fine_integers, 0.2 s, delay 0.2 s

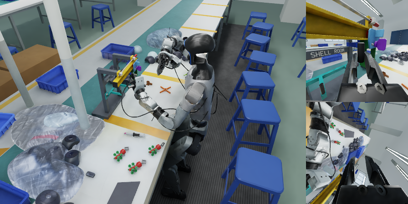R 184 102 359, -1 91 -42, -28 40 87, 21. L 375 -6 232, 64 -69 33, -73 -69 -1, 14. Camera -34 966 893, 22 -75 -63, -96 -28 0
18389,10239,35898,-3596,25054,16077,2108,37522,-597,23237,13957,-6198,19698,1380

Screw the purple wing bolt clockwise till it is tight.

23979,4960,33440,-3177,23806,9190,2168,37526,-609,23234,13959,-6187,19691,0
